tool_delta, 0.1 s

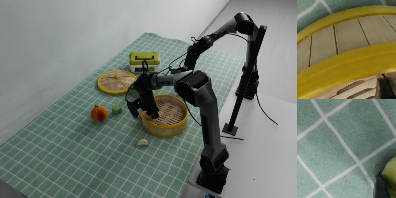R 189 824 1041, -13 99 -6, -44 -1 90, 24. L 22 790 809, 19 96 21, -44 -11 89, 24. Camera 840, 0 65 76, 100 -1 0

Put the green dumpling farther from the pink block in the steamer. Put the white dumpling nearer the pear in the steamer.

R500500498500500500494 L500500500500500500496
